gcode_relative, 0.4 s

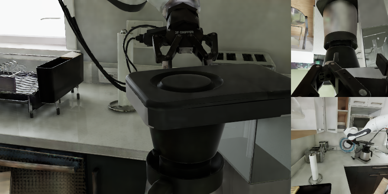R 552 -153 308, -19 -70 -68, 96 -28 3, 64. Camera 253 -821 501, 28 91 -32, 96 -30 0

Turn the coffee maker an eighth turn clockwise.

G91 G1 X0.1 Y0.5 Z-0.1 A0.0 B0.0 C0.0 S86.7
